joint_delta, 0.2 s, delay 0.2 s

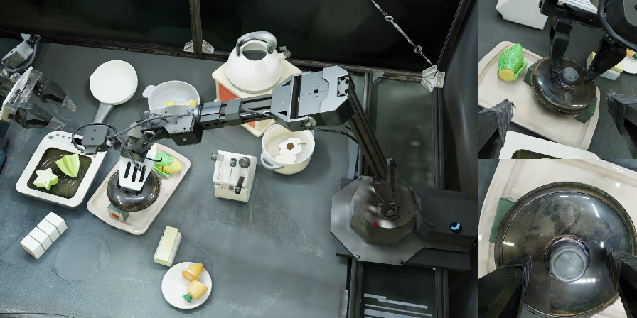R joints 1 24 -2 -1 47 2, -10 59 77, -1 34 -94, 100 1 0, 50. L joints 46 -41 69 94 -48 -92, 55 195 188, -10 -93 -36, -94 -4 35, 63. Camera -675 -269 1219, 55 8 -83, 15 -99 0

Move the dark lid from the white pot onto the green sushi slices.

R499484489502523499513
